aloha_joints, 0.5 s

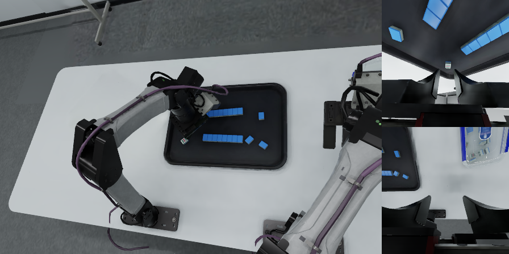R joints -31 70 69 -64 -15 -28, 225 -335 184, 48 0 -88, -1 -100 -1, 86. L joints -24 106 75 -59 -3 24, 285 131 52, 2 5 -100, -74 -67 -5, 38. Camera -12 -196 837, 35 35 -87, 13 -94 -32
[-0.413, 1.846, 1.311, -1.035, -0.052, 0.421, 0.43, -0.545, 1.216, 1.198, -1.120, -0.257, -0.481, 0.99]

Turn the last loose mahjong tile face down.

[-0.400, 1.956, 1.303, -1.031, -0.051, 0.423, 0.44, -0.544, 1.218, 1.203, -1.110, -0.260, -0.480, 1.00]
